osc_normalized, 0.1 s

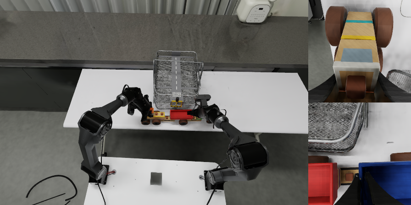R 334 -229 94, 46 1 -89, 6 -100 2, 4. L 322 44 87, 1 -39 -92, 100 4 -1, 31. Camera -130 -2 938, 52 3 -85, 5 -100 -1

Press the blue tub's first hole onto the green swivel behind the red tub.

[0.002, -0.004, -0.012, 0.005, 0.010, -0.006, 1.00, -0.003, -0.002, 0.000, -0.004, 0.003, 0.000, 0.66]
